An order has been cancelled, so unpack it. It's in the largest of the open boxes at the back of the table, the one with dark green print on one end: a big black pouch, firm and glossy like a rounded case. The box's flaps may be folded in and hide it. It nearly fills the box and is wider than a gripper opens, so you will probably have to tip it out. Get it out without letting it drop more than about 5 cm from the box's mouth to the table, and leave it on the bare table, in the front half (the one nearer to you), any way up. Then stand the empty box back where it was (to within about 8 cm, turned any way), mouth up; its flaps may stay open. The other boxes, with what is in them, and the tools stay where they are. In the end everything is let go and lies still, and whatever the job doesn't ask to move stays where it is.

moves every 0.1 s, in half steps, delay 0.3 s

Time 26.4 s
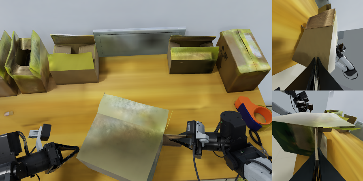C558 R527684314404524515514492599002 L454679304579544543547412503005

R494488475499484508498
R496490482499488506498
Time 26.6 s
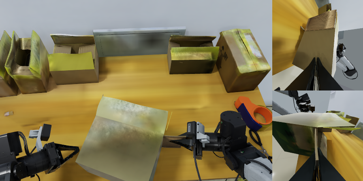C558 R526683313403522512511493599002 L454680304579544543547412503005

R497494488500492504498
R499496494
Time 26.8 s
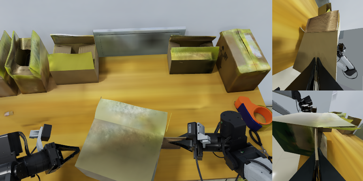C558 R526682311403521509508494599002 L455680304579543543547412503005

hold
hold
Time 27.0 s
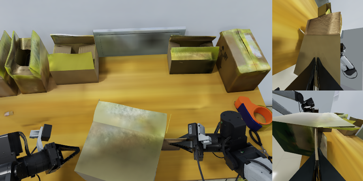C558 R526681310402519506505494600002 L455679304580543543547412502005

hold
hold
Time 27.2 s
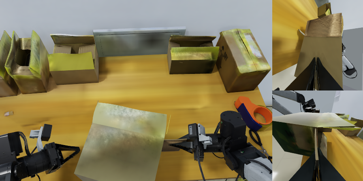C558 R526681309402518505504495600002 L455679304580543543546411502005

R500502504 L508500497
R500504504 L519500494498498500500
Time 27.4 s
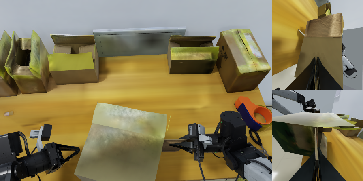C558 R526681309402518504504495600002 L455679304580543543546411502005

R500508502494502499498 L523502490
R500512500488502501498 L523504490492492499500
R500520498473502506498 L515500493490490499500
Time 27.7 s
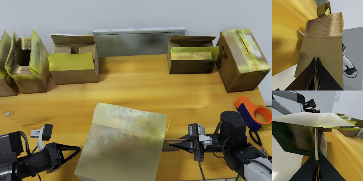C558 R526681309402518504504495600002 L455679304580542542546411501005

R499528494459500508498 L508496497488488501500
R499534490447498509498 L504490498490492499500
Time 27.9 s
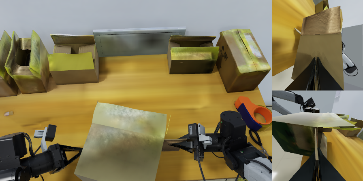C558 R525681309402518505504494600002 L459679303582541541546411497005

R499536488441498511498 L504484498494496497500
R497536486441498511498 L506480501
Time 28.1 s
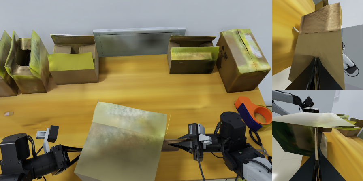C558 R525682310401516505504497600002 L460679303580542542547412499005

R497536484437498510498 L506476503
R502532496433498508498 L509472511
